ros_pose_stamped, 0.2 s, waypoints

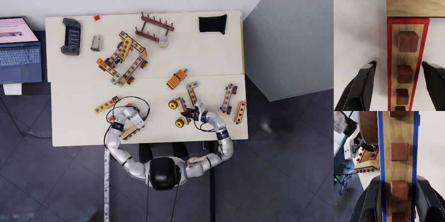R 291 -125 137, 32 88 -35, 56 -47 -68, 31. L 302 161 34, -6 -4 -100, -53 85 0, 50. Camera 240 -24 1505, 5 -1 -100, -9 -100 0
right_pose: {position: {x: 0.2905, y: -0.1245, z: 0.1371}, orientation: {x: -0.804, y: -0.169, z: -0.300, w: 0.485}}
right_gripper: {position: 0.0312}
left_pose: {position: {x: 0.3021, y: 0.1605, z: 0.0344}, orientation: {x: 0.273, y: -0.961, z: 0.012, w: 0.035}}
left_gripper: {position: 0.0502}

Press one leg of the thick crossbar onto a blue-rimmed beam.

right_pose: {position: {x: 0.2905, y: -0.1244, z: 0.1371}, orientation: {x: -0.804, y: -0.169, z: -0.300, w: 0.485}}
right_gripper: {position: 0.0000}
left_pose: {position: {x: 0.3011, y: 0.1682, z: 0.0736}, orientation: {x: 0.277, y: -0.960, z: 0.019, w: 0.032}}
left_gripper: {position: 0.0515}
